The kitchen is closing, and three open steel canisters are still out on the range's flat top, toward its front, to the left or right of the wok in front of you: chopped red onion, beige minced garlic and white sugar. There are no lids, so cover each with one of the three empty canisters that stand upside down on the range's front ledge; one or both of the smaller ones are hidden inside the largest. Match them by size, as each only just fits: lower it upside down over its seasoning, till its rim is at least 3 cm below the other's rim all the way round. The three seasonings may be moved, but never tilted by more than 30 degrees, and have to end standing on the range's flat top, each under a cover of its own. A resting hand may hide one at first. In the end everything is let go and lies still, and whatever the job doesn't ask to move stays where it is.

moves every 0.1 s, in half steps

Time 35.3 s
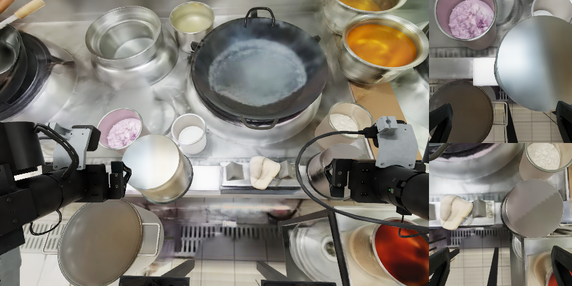C565 R566605281501588548600501498098 L438606281501588548600499500098

R507506526502504500494 L483506521502498500494
R517512553504510500494 L466512542504494500494
R524520575504514500486 L451520559504492500486
R526526581502516500489 L449524559502492498489
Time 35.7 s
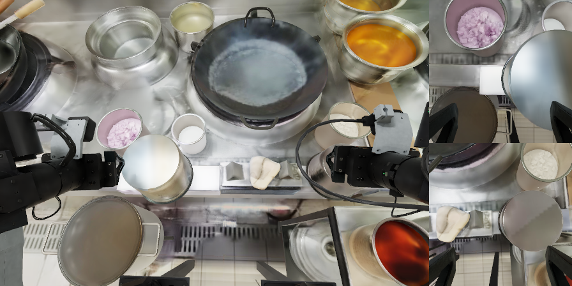C565 R569608290502587549600501494085 L432608288498587549600500503086

R526522579504518500495 L449522559504492498495
R526520579506518500489 L451522559506492498490
R526518579508518500489 L451522559508492500490
R526516581508518498495 L451524557506492500495
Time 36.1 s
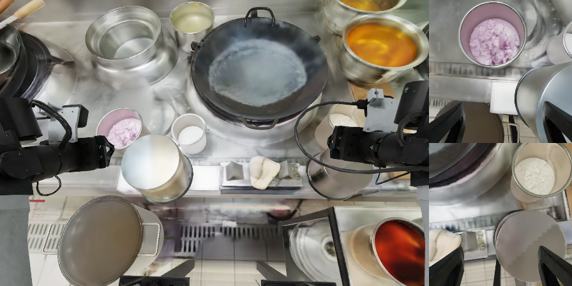C565 R573615302506587549599501487073 L424612299495585552600501509074

R517504557508514498500 L468518536504494498500
R517504557510514497490 L468524536502494498490
R522504565512514497490 L462524544506494498490
R524518579510516497495 L453536553506492498495
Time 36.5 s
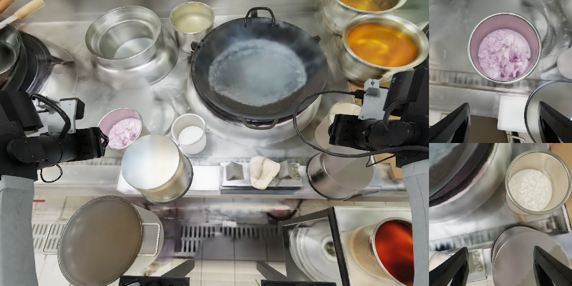C565 R577619312509585551598501481063 L418616306493584554599501512065

R517514557506512498500 L468532536502494496500
R517514555506512498491 L470536534500494496490
R520510565512514497491 L464536540504492498490
R524520579512516497495 L455546551504490498495
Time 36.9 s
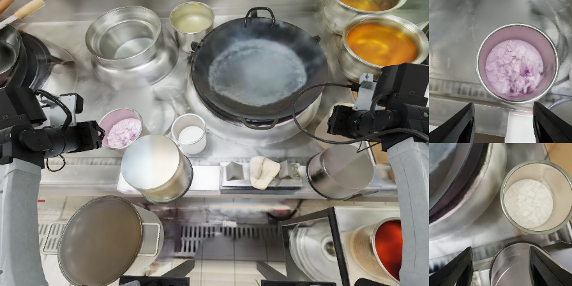C565 R580625321512585552597501475055 L412621314491582556599502514056

R515518555506512498500 L468540530500492496500
R515518553506512498491 L468542530500490496491
R517510559512512495491 L464536534504490496491
R517512563512512495495 L462542534504488496495
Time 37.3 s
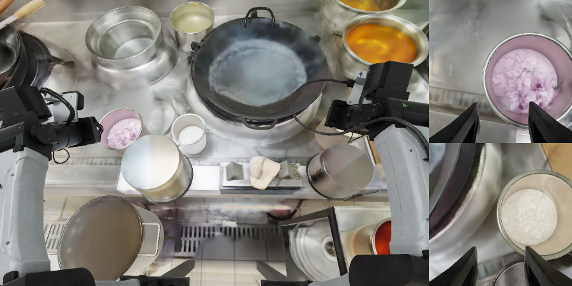C565 R583631329515584552595501470046 L407627320489582557599502516047

R515516553508512498500 L465542528500490496500
R510504542506510498500 L477530517500492496500
R508496538508508498494 L479522515500492496494
R508492538510506495494 L477516515502490498494
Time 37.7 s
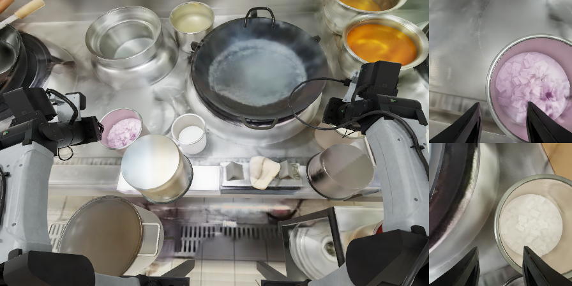C565 R584635334517584551594501467042 L404632323489582556598501518043

R508494538510506497500 L477516517504490498500
R506496534508506498500 L477512515504492498500
R506496532508506498500 L479512511502492498500
R506492532508506498500 L479514511502492498500
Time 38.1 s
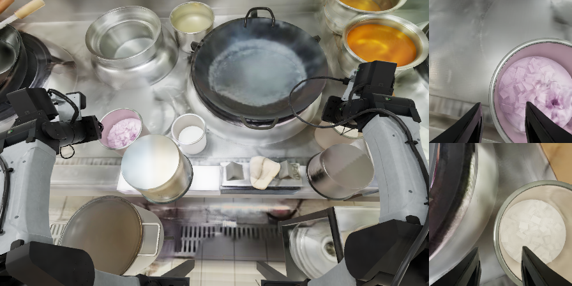C565 R585637336518584552594501465041 L403634325488582557598501519042

R504492532508506496500 L479512513502492498500
R504492530508506496500 L479510511502492498500
R503490526508504498500 L480506509502492498500
R503486522508504498500 L482498507504492500500
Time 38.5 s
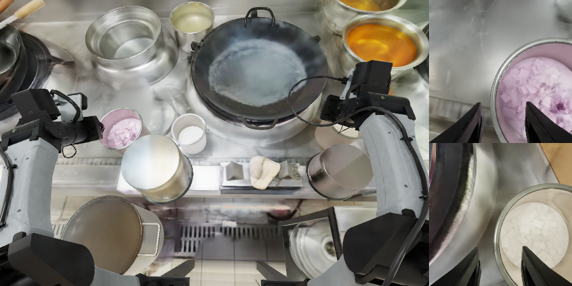C565 R586639338519583552593501464041 L402636326488582556598501520042

R501482520508502498500 L484492507504492500500
R503482520508502498500 L486494505504492500500
R503482520508502498500 L486494505504494500500
R501484518506502498500 L486494505502494500500
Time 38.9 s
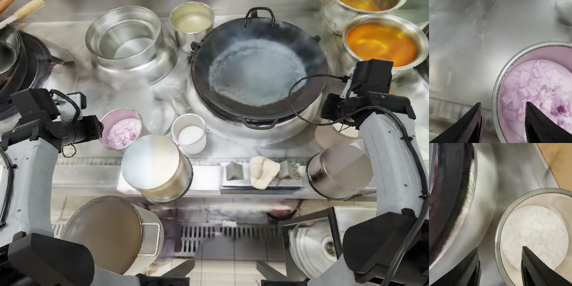C565 R586638339520583553593501464041 L401636327488581557598501521042

R501488512 L488496503
R498494508 L492496504
L494492504
L496490504
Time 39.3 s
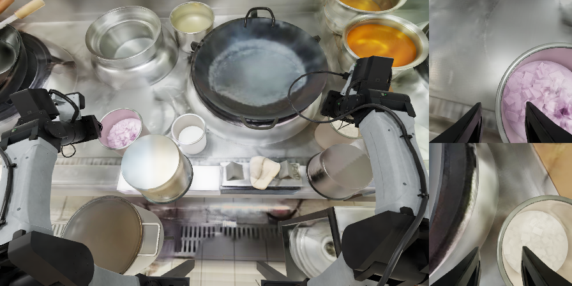C565 R586637341521582554593501463041 L400636327486581557597500523042

L498492502
hold
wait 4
R502514500 L500514502
R502526502 L498526504
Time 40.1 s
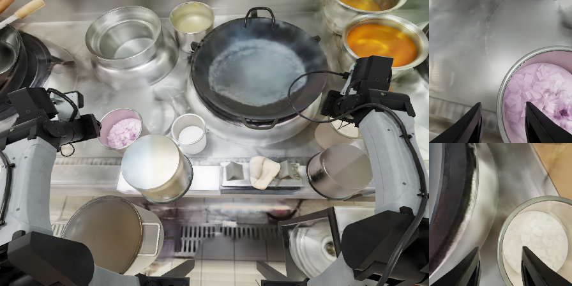C565 R586636341521581555593501463041 L400635328486581557597501523042

R502526502 L498526504
R502540498 L502536500
R502546496 L504544498
R502550494 L504550496
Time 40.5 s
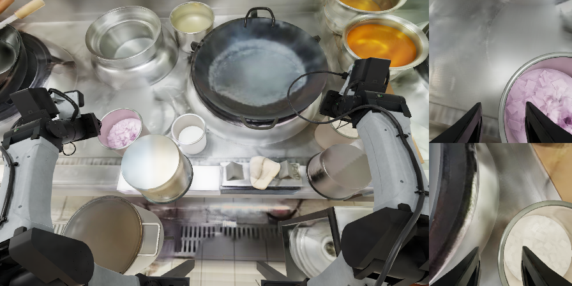C565 R586638343521580556593501463041 L399636329485579559597501523042

R502546494 L506552494494500496500
R502538492 L506544492494500496500
R502536492 L506540492
R502538492 L506540494
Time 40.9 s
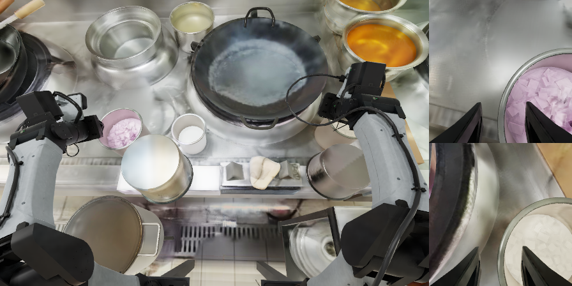C565 R587641343521580556593501463041 L399640330485580558597501523042

R502540492 L506542494
R502538492 L506542492496500496500
R501532490 L508536492
R501526490 L507530490
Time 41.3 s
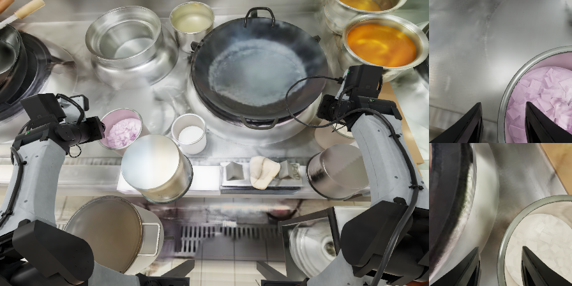C565 R587643343521581555593501463041 L398642330485580558597501523042

R501524490 L508526492
R502522492 L508524492
R502522492 L508524492
R502516492 L506518492
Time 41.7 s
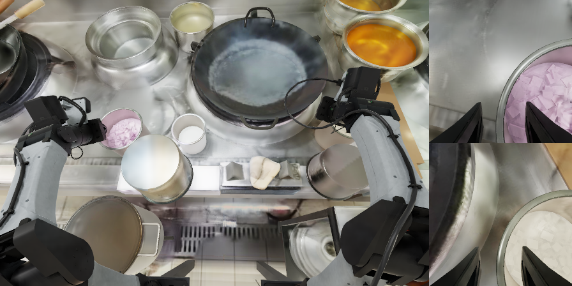C565 R586645342521581554593501463041 L399644329486581557597500523042

R504510494 L504508496
R502504498
hold
hold
hold
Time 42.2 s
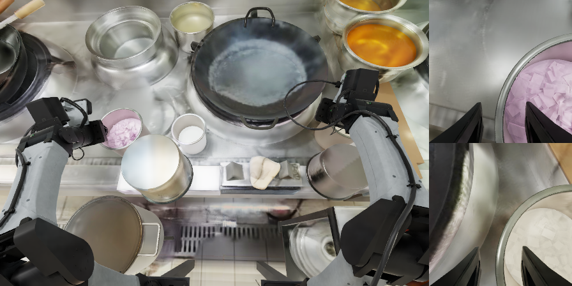C565 R586646342521582554593501463041 L399645328486581557597500523042

R500498500502500500460 L502498502500500500460
R500498500502500500460 L502498502500500500460
R500500498500500500485 L502498502500500500485
R498500498500500502492
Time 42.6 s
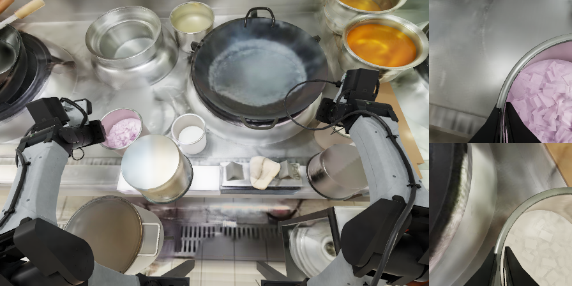C565 R587646342522581554593500463009 L399646328487581557597500523006

R498500498500500502492
R498500498500500502492
R498486498 L500484500
R498472498 L502470502
R508458498 L507456510
R518444499 L509444520502504504496
R530446494506502500492 L518444541506506506496
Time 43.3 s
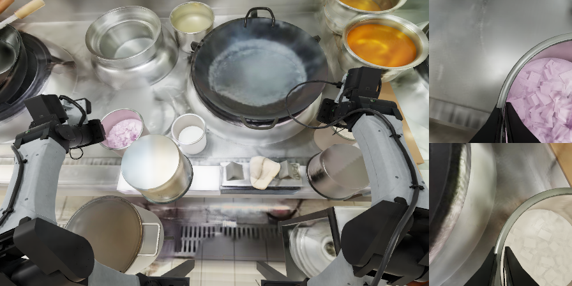C565 R587645340520584550593500463009 L400644328489584553597497525005

R541448488510504497492 L531446558508506508496
R535464478510504495492 L536462564512506507496
R528476466510504495492 L535478562512506505496
R520490469508504496492 L525494547512504503496
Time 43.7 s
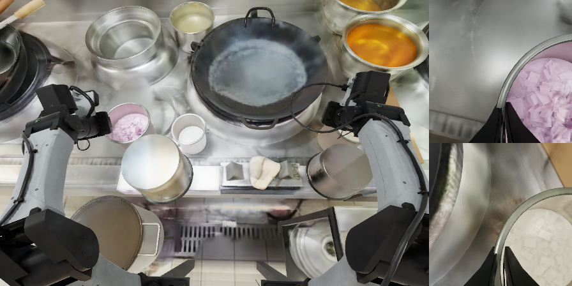C565 R589646337520583552593500464009 L405643334488583554598499522005

R515504477506504498492 L514510533510502503496
R515508487506506498492 L507516524506502504496
R515514489502506500492 L507522514
R516514491500506500532 L509520510500500502536
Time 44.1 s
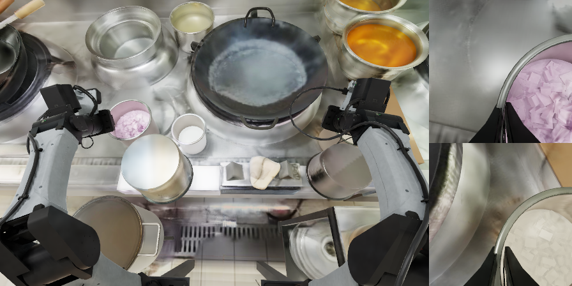C565 R589646336521581555593500464013 L405644337488581557598499522012

R516514493498506500532 L508518508500502502536
R516506495498506500521 L510514503498502500522
R512496501 L506514500
R510496501 L506514500
R510496501 L506514500
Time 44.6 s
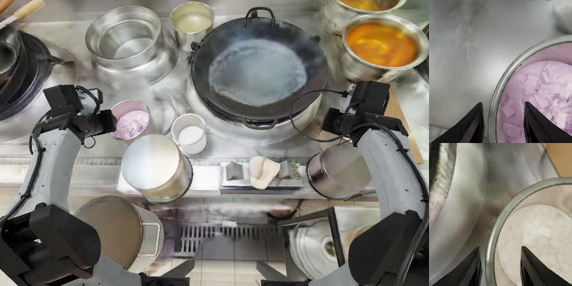C565 R590648335521582554593500463039 L406645337488581558598499522039

R508472498 L506488496
R506446496 L504458494
R504420498 L502432492
R504398504510502497500 L496400502508500504500
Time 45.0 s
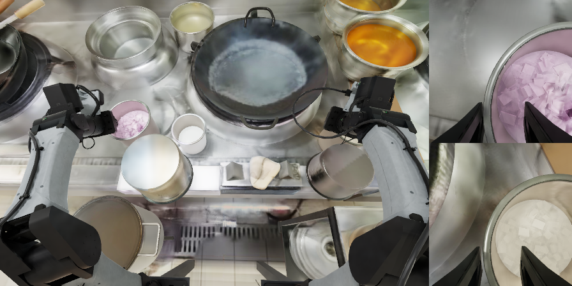C565 R590644333520584550592500462039 L407643335490584553598499521039

R504420504510500497500 L494414506510500505500
R504440506512500495500 L494438506510500505500
R502456504510500497500 L496456504508500506500
R500460502508500498500 L496458502508500504500
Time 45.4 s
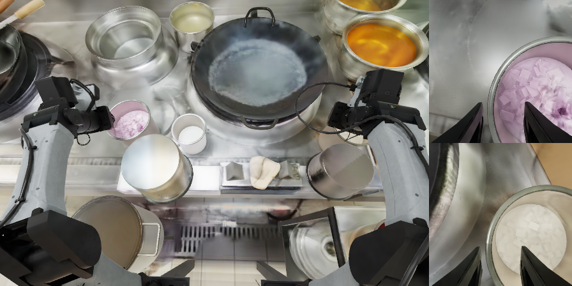C565 R591640333521584551592500462039 L407639335489583555598499521039

R502460502508500498500 L496458502508500504500
R502460502508500498500 L498458502508500504500
R500462502508500498500 L496462502508500504500
R500468500508500498500 L498468500506500504500
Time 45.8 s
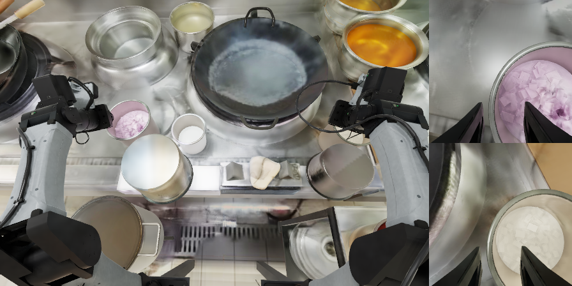C565 R591638333521583552592501462039 L407637336489582556598499521039

R500476500506500498500 L498474500
R500486500 L498478500
L500486498
L500496498
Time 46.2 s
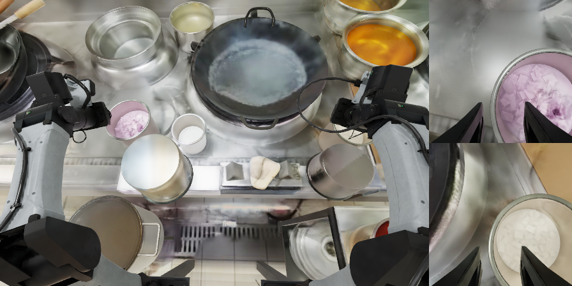C565 R591635333522581554592501462039 L407634336488581558598499521039

hold
L500506500
L500506500
L500506500
L500506500
L500506500
L500504500
L500504500
L500504500
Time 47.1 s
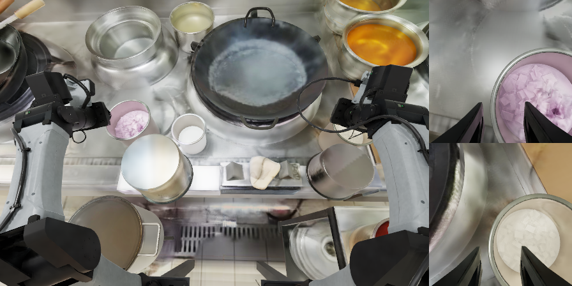C565 R591635333522581554592501462039 L407633336488581558598499521039

R480494493502490498500 L506502492502506500500
R461488486506482498500 L511498485504510502500
R436480473506470498508 L519496473508516502508
R416478469508460498508 L526492465510522499508
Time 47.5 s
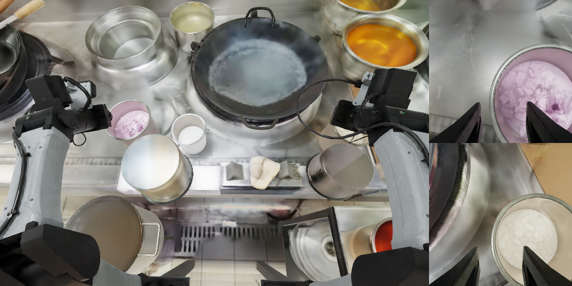C565 R588631331521578559594500466045 L408633334489579560599501517045

R421486478506462498500 L524494469508522498500
R417494477504458500505 L520492467510522497505
R410498475504456500505 L518496463510524497505
R419502476502460502500 L518500465508520498500
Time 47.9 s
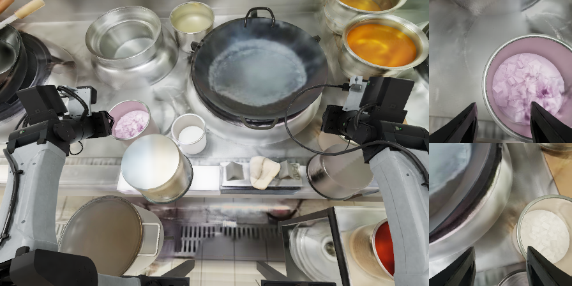C565 R577627327511574566599500483051 L411630329495576565600501507051

R413496477504456502500 L518492463510522497505
R410494475506454502500 L520490457510524497505
R419502476504460502500 L514494461508522496500
R412500475504456502508 L514486459512524495500
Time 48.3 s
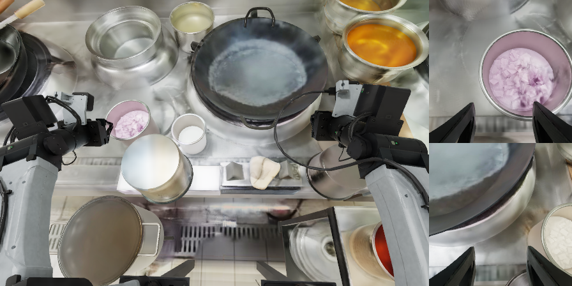C565 R567623324500570571600500501053 L413627323500573569600502498055

R408500473506454502508 L517484451512526495500
R419506476504460504505 L516490457510522495500
R412504473504458504505 L517482453510524495509
R408506469504454504505 L519486445510526493509
